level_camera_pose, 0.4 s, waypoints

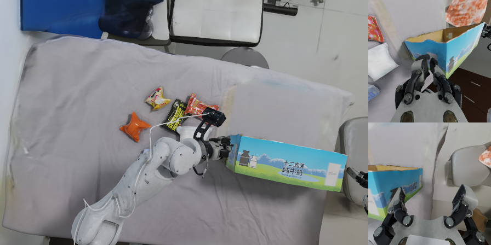R 587 1122 -106, -6 89 44, 98 13 -13, 120. L 147 1106 -29, 71 70 8, 68 -66 -32, 0. Camera 1334, 0 100 4, 100 0 0
R647781224494589544598513487120 L537776243571570508568434468000

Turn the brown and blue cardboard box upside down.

R646793220499571571599511490120 L536789238575559530564445446000
